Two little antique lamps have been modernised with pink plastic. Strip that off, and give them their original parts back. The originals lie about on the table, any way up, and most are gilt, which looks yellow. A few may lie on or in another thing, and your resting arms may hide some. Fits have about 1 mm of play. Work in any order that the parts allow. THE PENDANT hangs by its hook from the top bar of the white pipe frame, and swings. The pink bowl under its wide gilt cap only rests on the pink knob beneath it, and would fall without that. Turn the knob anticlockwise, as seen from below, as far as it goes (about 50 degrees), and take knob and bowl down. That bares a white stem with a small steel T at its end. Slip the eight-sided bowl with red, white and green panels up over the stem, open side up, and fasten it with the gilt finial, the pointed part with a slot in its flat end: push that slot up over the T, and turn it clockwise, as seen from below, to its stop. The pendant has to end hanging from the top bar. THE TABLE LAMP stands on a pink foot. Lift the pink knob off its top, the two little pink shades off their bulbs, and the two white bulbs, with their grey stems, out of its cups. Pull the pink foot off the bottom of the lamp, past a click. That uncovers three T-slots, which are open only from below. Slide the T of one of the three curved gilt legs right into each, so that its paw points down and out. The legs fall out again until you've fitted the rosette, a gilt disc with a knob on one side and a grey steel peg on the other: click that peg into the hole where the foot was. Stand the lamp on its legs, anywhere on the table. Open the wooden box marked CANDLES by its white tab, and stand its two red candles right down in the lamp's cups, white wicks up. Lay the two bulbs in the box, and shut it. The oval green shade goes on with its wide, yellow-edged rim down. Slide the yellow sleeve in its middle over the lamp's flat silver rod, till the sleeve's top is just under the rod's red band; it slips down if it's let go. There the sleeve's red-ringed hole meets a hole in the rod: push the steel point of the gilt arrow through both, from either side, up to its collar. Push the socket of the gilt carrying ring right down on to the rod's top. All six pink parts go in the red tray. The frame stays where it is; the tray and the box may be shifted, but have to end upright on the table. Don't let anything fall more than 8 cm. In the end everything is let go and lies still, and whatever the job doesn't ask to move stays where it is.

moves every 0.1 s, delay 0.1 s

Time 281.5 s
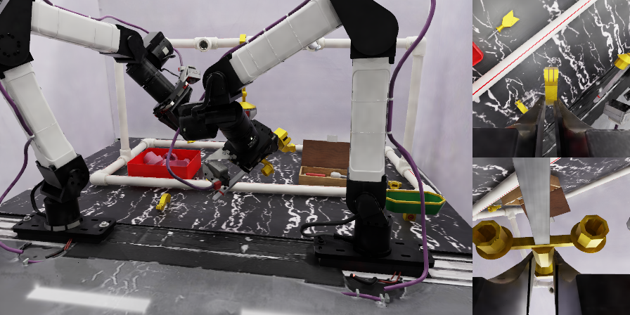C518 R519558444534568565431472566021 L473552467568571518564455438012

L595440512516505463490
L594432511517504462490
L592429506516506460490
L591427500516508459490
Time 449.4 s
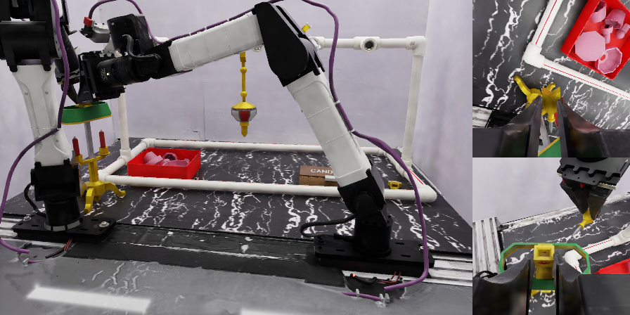C518 R410529455414518547548498588022 L399540487511590542590473534020

R499513500
R499513500
R499512500
R499512500
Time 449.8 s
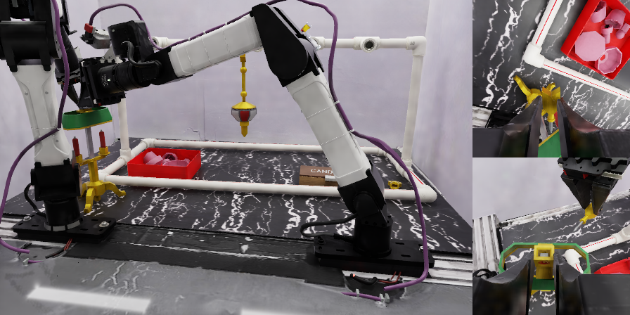C518 R410532455414519547547498588022 L399540487511590542590473534020

R499512500
R499512500
R499512500
R499512500
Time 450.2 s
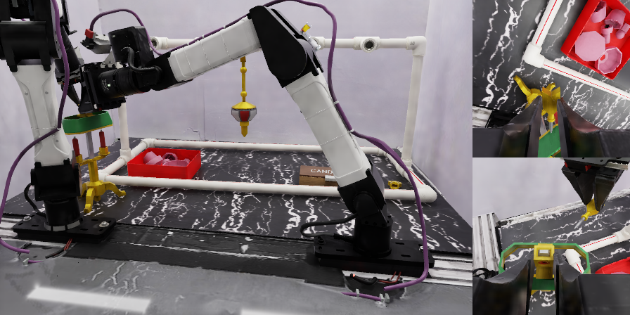C518 R410535455414519547547498588022 L399540487511590542590473534020

R500512500
R500512500
R500511500
R499509500
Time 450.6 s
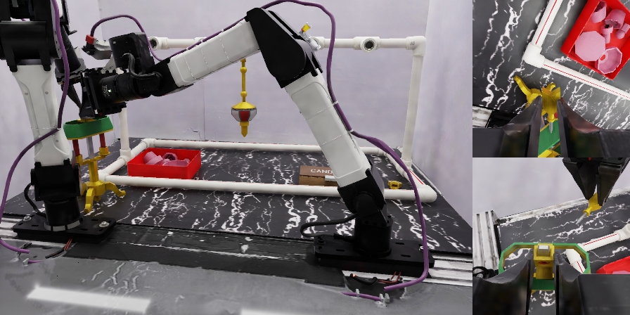C518 R410538455414519547547498588022 L399540487511590542590473534020

R499507500
R500504500
R500503500
R500503500
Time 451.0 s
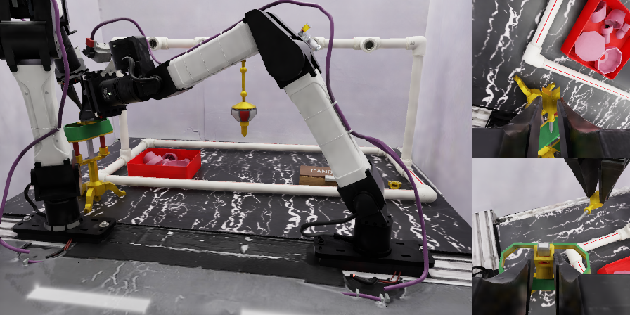C518 R409539455414518547547498588022 L399540487511590542590473534020

R500502500
hold
hold
hold
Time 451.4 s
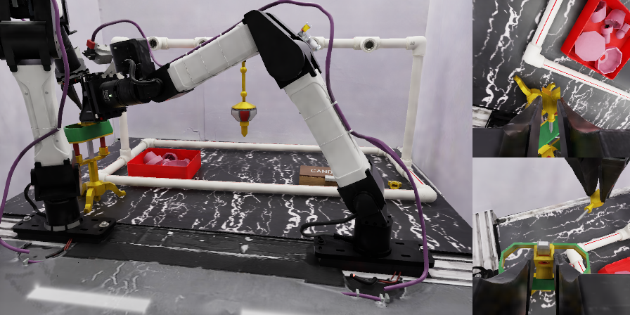C518 R409539455414518547547498588022 L399540487511590542590473534020

hold
hold
R500502500 L497500493499490500490
R500503500 L494500487498481500490
R500503500 L492500478498474500490
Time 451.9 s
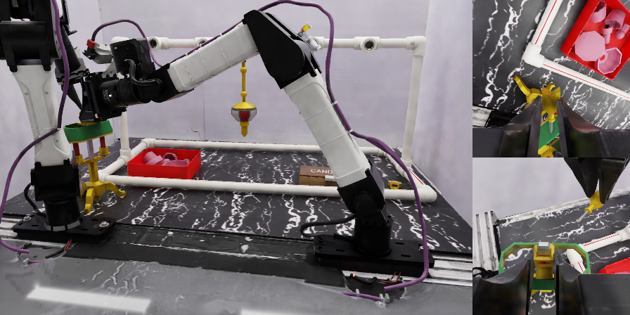C518 R409539455413517547548498588022 L399541486510590542589473537020

R500502500 L489498474499470501490
L487498471500468501490
L487499471499468501490
L487501471498468501490
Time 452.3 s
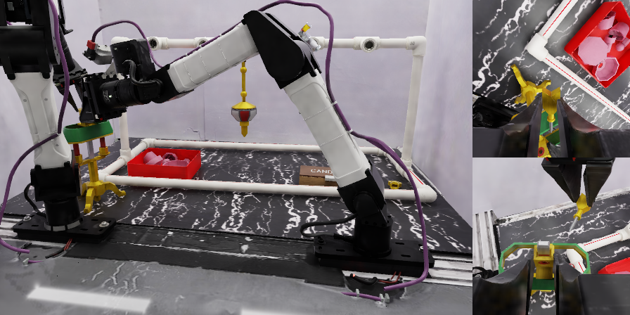C518 R409540455413517547548498588022 L398540479501590544577472557020

L488502471497468501490
L488503471497468501490
L487503470497469501490
L488502474498473502490
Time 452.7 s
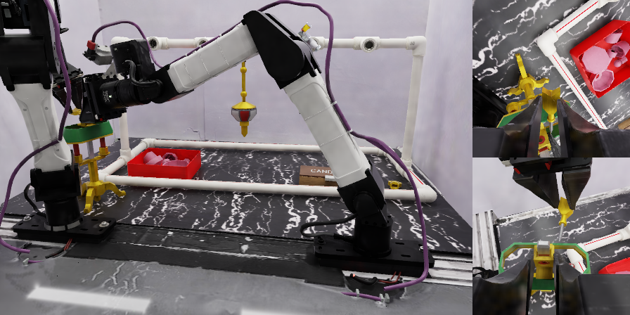C518 R409540455414517547548498588022 L396540471490590542560471575020

L489501478498478502490
L491502485498485502490
L492503490497489502490
L493504494497493502490
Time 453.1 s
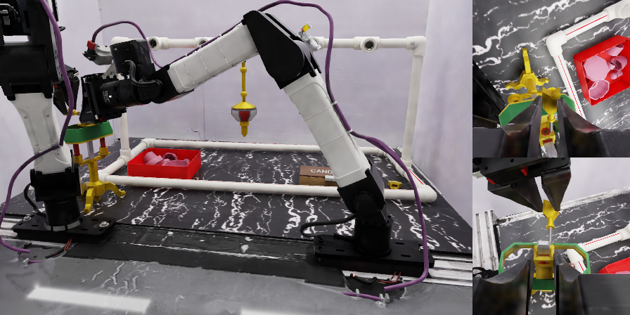C518 R409540455414517547548499588022 L395539466483590541546471584020

L493504495497495502490
L494503496497496502490
L494503496497496502490
L495503497498497502490
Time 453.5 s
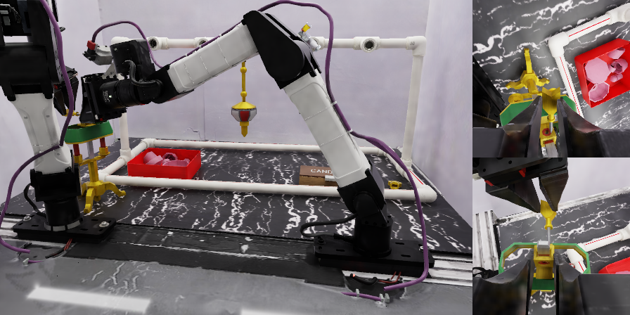C518 R409540455414517547548499588022 L395540465481590540544471585020

L496502498498498501490
L498502499
hold
hold
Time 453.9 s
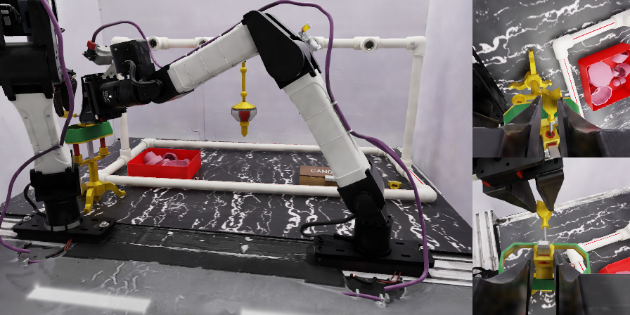C518 R409540455414517547548499588022 L393540464479590537542474587020

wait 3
L501499501
L503500501501503500490
L504499500501503500490
L505499500501503500490
L506499499502504500490
L507499498502504500490
L508499498502504500490
L509499499502504500490
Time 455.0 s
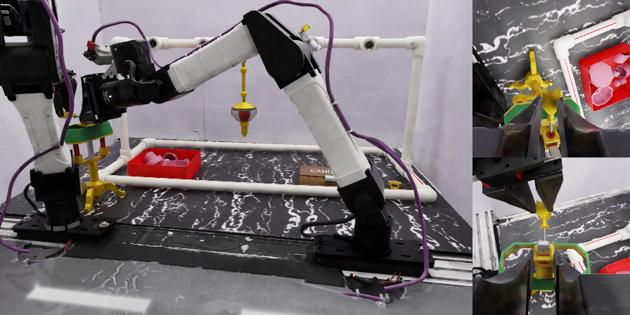C518 R409540455414517547548499588022 L393540464479590537542474587020

L508500499501504500490
L506500499501503500490
L505500499
L504500499
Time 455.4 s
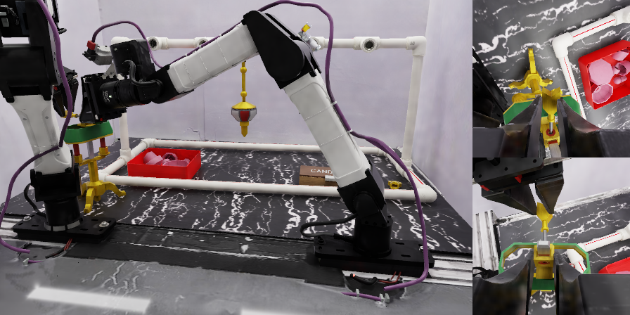C518 R409540455414517547548499588022 L395540464479590538543473586020

L504500499
L503500500
L502500500
hold
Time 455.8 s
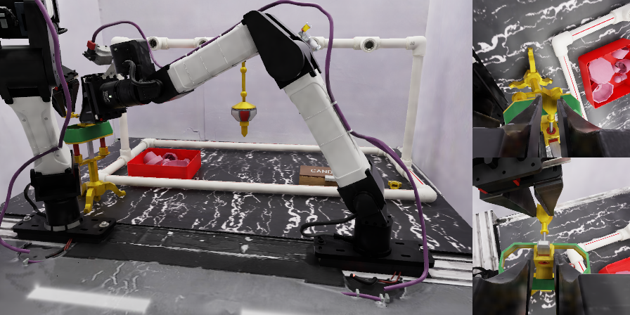C518 R409540455414517547548499588022 L395540463479590539545473585020

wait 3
L502500501
L503500501500502500490
L504499501
L503499500501502500490
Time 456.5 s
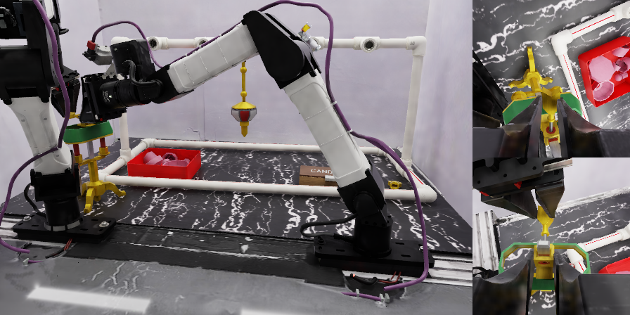C518 R409540455414517547548499588022 L396540463480590539546473585020

L504499499
L506499497
L508500496500500500490
L508501495
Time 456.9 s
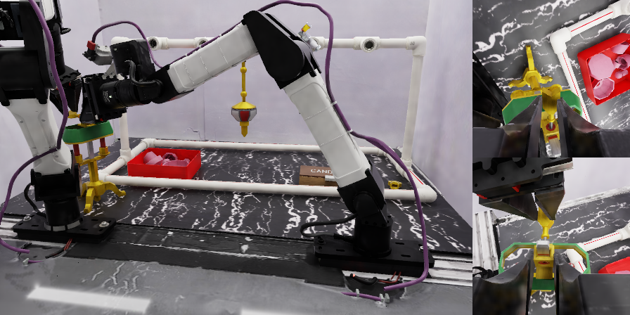C518 R410540455414518547548498588022 L397540463481589541548472583020

L506501496499497499490
L505500495499496499490
L505500495499496499490
L504500496500496500490
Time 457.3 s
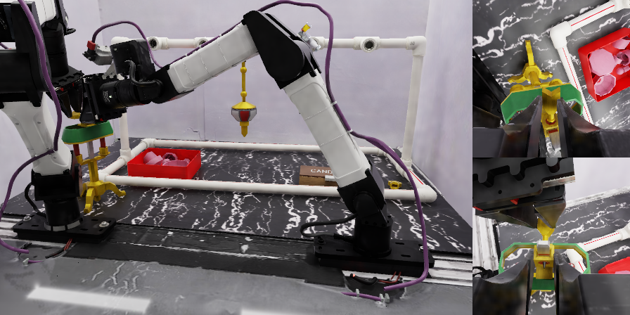C518 R410540456414518547548498588022 L400540462481590540548473584020

L502500497500497500490
L501500498
L501501498
L502501498
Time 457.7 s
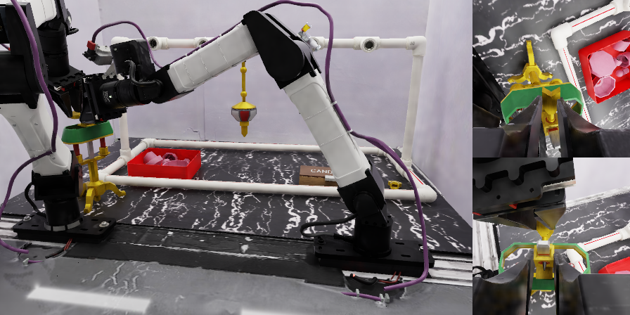C518 R410540455414518547548498588022 L400540461479589540546473584020

L502501498
L502501498
L502501498
L502501498
